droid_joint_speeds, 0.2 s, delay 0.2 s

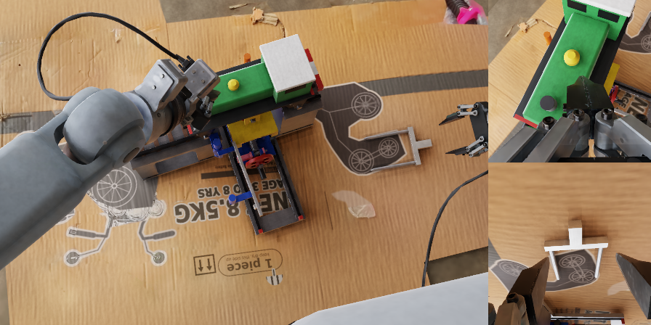R joints -16 27 -68 58 -160 -24 36, 377 -430 77, 13 43 -90, -99 5 -12, 61. L joints 8 -39 49 -107 -58 41 2, 481 28 317, 37 -52 -77, -85 -52 -6, 0. Camera 110 65 1206, 26 -6 -96, -22 -98 0

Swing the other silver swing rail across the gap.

[0.00, 0.00, 0.00, 0.00, 0.00, 0.00, 0.00, 0.39, 0.18, 0.24, 0.09, -0.28, 0.08, -0.15, -0.15, 1.00]
